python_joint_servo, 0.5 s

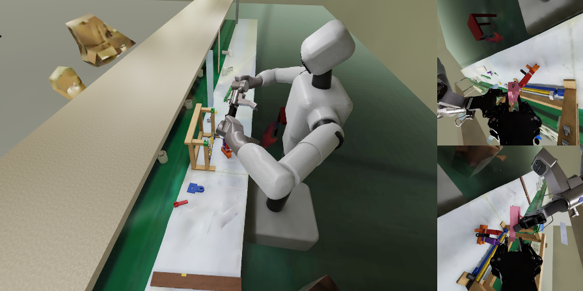R joints 42 57 -52 -113 -7 -20 48, 376 -31 198, 16 80 -58, 43 47 77, 29. L joints -95 51 105 -109 35 -40 -17, 357 10 198, 2 -69 -72, 37 68 -64, 22. Camera 303 798 906, 10 -70 -71, -99 -15 0
right.servo_j([0.731, 0.995, -0.904, -1.972, -0.120, -0.357, 0.841])
right.gripper.move(0.029)
left.servo_j([-1.653, 0.888, 1.831, -1.903, 0.606, -0.704, -0.291])
left.gripper.move(0.022)

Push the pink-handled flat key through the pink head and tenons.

right.servo_j([0.729, 0.948, -0.926, -1.950, -0.159, -0.339, 0.831])
right.gripper.move(0.030)
left.gripper.move(0.000)
